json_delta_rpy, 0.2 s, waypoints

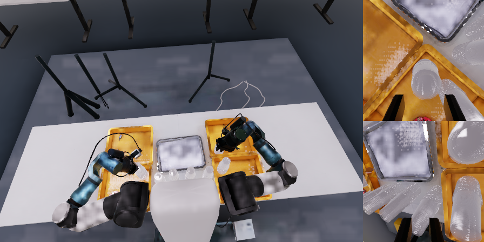R 294 -240 249, -3 45 -89, -17 -88 -44, 21. L 245 290 228, 21 -26 -94, -77 -64 0, 48. Camera -145 6 1334, 52 -2 -85, -9 -100 -2

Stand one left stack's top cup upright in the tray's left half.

{"right": {"position": {"x": 2.7, "y": 12.3, "z": -2.1}, "rotation": {"roll": 0.0, "pitch": -0.2, "yaw": 0.1}, "grip": 0.41}, "left": {"position": {"x": 7.2, "y": -9.0, "z": -5.9}, "rotation": {"roll": 0.0, "pitch": -0.1, "yaw": 0.0}}}
